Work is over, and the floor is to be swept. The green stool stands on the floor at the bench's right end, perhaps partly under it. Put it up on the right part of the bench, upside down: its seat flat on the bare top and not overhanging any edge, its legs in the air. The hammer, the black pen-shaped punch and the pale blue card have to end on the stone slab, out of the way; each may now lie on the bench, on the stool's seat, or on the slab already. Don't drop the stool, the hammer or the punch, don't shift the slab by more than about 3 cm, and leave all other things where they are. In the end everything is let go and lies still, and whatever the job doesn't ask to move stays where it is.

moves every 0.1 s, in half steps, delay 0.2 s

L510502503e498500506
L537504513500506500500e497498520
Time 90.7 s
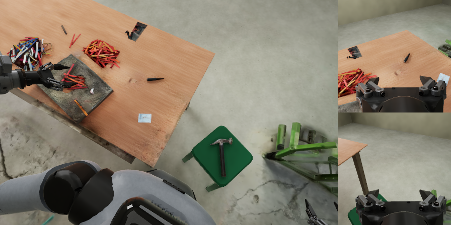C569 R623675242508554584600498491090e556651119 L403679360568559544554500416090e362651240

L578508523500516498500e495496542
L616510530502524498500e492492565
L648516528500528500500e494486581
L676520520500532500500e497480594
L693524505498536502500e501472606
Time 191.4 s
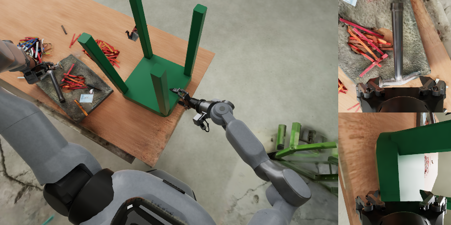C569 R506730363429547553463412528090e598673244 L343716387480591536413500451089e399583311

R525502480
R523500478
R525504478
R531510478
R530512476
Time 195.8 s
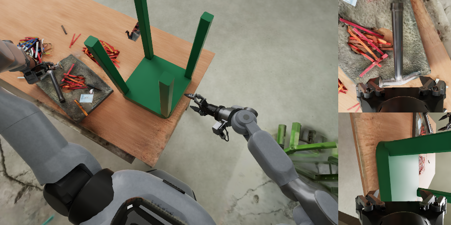C569 R523718350429547553463412528090e611663229 L343716387480591536413500451089e399583311

done
